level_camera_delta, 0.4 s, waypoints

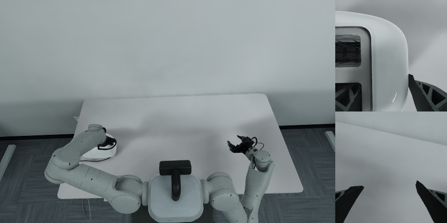R 414 1127 510, -32 56 77, 91 -4 41, 82. L -429 1174 497, -1 99 16, 100 1 5, 48. Camera 1308, -2 84 55, 100 2 0

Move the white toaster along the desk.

L513473514501501500455
